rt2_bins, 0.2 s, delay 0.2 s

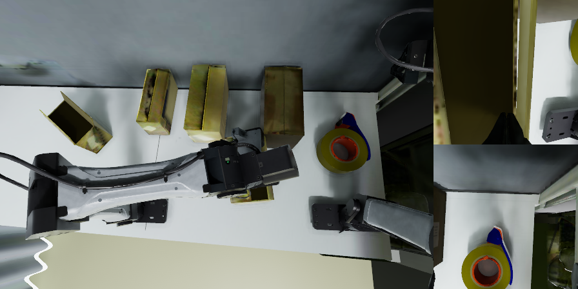R 277 -351 308, 44 0 -90, 0 -100 0, 98. L 105 -63 137, 20 -34 -92, 10 -93 36, 2. Camera 5 -1 712, 28 9 -95, 3 -100 -9

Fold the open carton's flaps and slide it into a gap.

0 128 128 128 128 128 128 0 136 133 126 129 129 120 255
